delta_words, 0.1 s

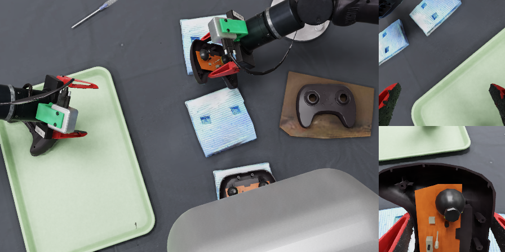R 44 888 343, -78 59 -19, -20 6 98, 69. L -199 871 229, 74 66 8, -26 40 -88, 87. Camera 1002, 0 98 22, 100 0 0

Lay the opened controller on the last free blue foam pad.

R left 7 down 10 away 28 tipaway 4 tipright 13 close 41 L left 50 down 4 near 1 tipaway 6 cw 5 tipleft 12 open 1
